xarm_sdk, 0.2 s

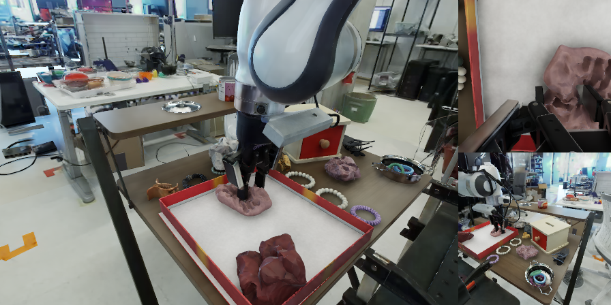R 594 115 27, -1 0 -100, -9 100 0, 47. Camera 278 428 336, 69 -55 -46, -61 -79 4
arm.set_servo_cartesian([593.8, 114.7, 27.1, -180.0, -0.3, -175.0])
arm.set_gripper_position(450)

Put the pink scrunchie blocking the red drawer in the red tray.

arm.set_servo_cartesian([593.5, 114.7, 39.3, -180.0, -0.4, -174.9])
arm.set_gripper_position(448)
